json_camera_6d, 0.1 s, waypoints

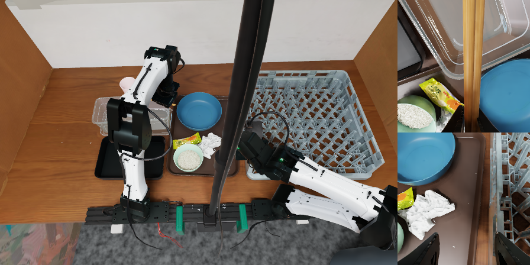R 158 30 829, -11 -31 95, 99 -3 11, 43. L -121 -108 916, -5 46 89, 40 -80 44, 7. Camera 914, -1 -50 -87
{"right": {"position": [0.158, 0.030, 0.829], "rotation": [0.001, -0.951, -0.308, 0.993, -0.034, 0.109], "gripper": 0.043}, "left": {"position": [-0.121, -0.108, 0.916], "rotation": [-0.913, -0.380, 0.146, 0.405, -0.802, 0.439], "gripper": 0.007}}

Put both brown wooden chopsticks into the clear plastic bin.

{"right": {"position": [0.090, 0.048, 0.829], "rotation": [0.072, -0.997, 0.014, 0.987, 0.073, 0.141], "gripper": 0.042}, "left": {"position": [-0.175, -0.123, 0.950], "rotation": [-0.998, -0.067, -0.015, 0.050, -0.859, 0.510], "gripper": 0.000}}
